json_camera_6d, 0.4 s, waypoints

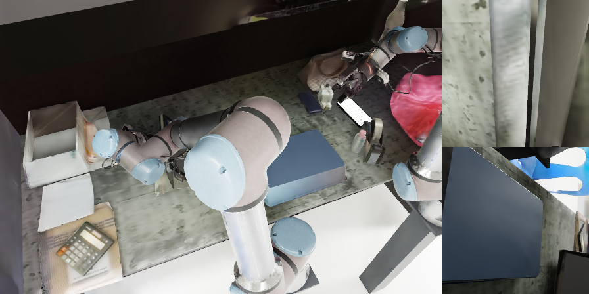R 418 -185 1261, -72 68 11, -45 -35 -82, 88. L -189 -6 1195, 38 1 93, -81 48 32, 38. Camera 1045, 0 -66 -75
{"right": {"position": [0.418, -0.185, 1.261], "rotation": [0.521, 0.640, -0.566, -0.454, -0.354, -0.818], "gripper": 0.088}, "left": {"position": [-0.189, -0.006, 1.195], "rotation": [0.442, 0.876, -0.191, -0.814, 0.482, 0.324], "gripper": 0.038}}

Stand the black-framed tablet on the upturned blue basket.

{"right": {"position": [0.418, -0.184, 1.261], "rotation": [0.520, 0.640, -0.566, -0.454, -0.354, -0.818], "gripper": 0.087}, "left": {"position": [-0.049, -0.049, 1.162], "rotation": [0.074, 0.963, -0.259, -0.803, 0.212, 0.557], "gripper": 0.000}}
